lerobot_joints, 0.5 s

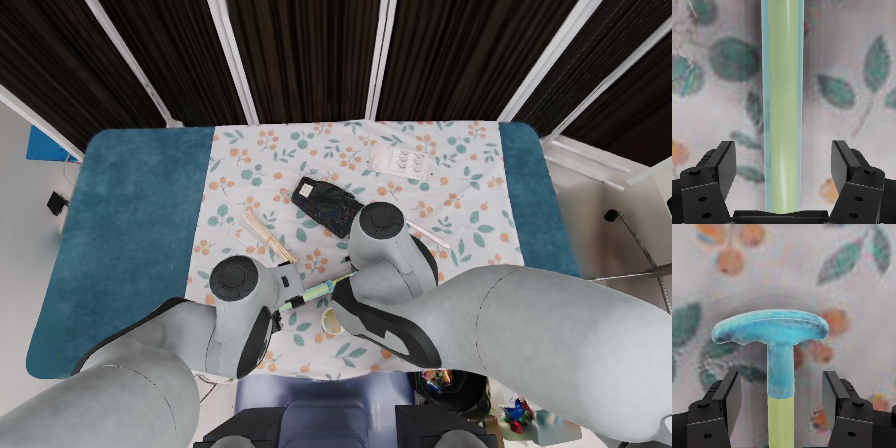R joints 13 13 12 -142 -6 154 53, 427 -48 61, -1 0 -100, -93 -36 1, 46. L joints -9 -2 -4 -165 -1 163 12, 345 169 61, 0 0 -100, -93 -36 0, 55. Camera 242 34 859, 36 -2 -93, -2 -100 2
{"right_j1.pos": 13.0, "right_j2.pos": 12.7, "right_j3.pos": 11.5, "right_j4.pos": -142.3, "right_j5.pos": -5.6, "right_j6.pos": 154.4, "right_j7.pos": 53.2, "right_grip.pos": 55, "left_j1.pos": -9.4, "left_j2.pos": -1.7, "left_j3.pos": -4.0, "left_j4.pos": -164.5, "left_j5.pos": -1.1, "left_j6.pos": 162.9, "left_j7.pos": 11.6, "left_grip.pos": 64}

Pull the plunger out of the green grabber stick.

{"right_j1.pos": 14.1, "right_j2.pos": 16.1, "right_j3.pos": 10.5, "right_j4.pos": -141.7, "right_j5.pos": -7.4, "right_j6.pos": 157.1, "right_j7.pos": 54.9, "right_grip.pos": 55, "left_j1.pos": -9.2, "left_j2.pos": 2.9, "left_j3.pos": -3.6, "left_j4.pos": -164.3, "left_j5.pos": 0.1, "left_j6.pos": 167.2, "left_j7.pos": 10.9, "left_grip.pos": 64}
